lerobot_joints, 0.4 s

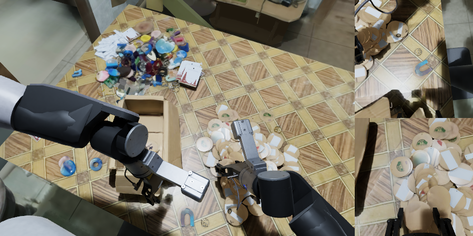R joints 82 64 -93 -120 116 46 -36, 410 -130 74, 37 31 -87, 53 -84 -7, 52. L joints -110 40 102 -127 -80 64 -24, 259 20 135, -3 -26 -97, -100 7 1, 61. Camera 151 -69 762, 45 19 -88, 39 -92 0
{"right_j1.pos": 82.4, "right_j2.pos": 64.4, "right_j3.pos": -92.8, "right_j4.pos": -120.3, "right_j5.pos": 116.4, "right_j6.pos": 46.0, "right_j7.pos": -35.6, "right_grip.pos": 74, "left_j1.pos": -109.7, "left_j2.pos": 40.3, "left_j3.pos": 102.4, "left_j4.pos": -127.4, "left_j5.pos": -80.2, "left_j6.pos": 63.7, "left_j7.pos": -24.2, "left_grip.pos": 86}

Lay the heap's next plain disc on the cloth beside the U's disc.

{"right_j1.pos": 79.7, "right_j2.pos": 68.0, "right_j3.pos": -92.8, "right_j4.pos": -122.9, "right_j5.pos": 83.0, "right_j6.pos": 50.3, "right_j7.pos": -0.5, "right_grip.pos": 15, "left_j1.pos": -123.1, "left_j2.pos": 64.9, "left_j3.pos": 113.8, "left_j4.pos": -128.7, "left_j5.pos": -58.3, "left_j6.pos": 59.4, "left_j7.pos": -49.4, "left_grip.pos": 88}
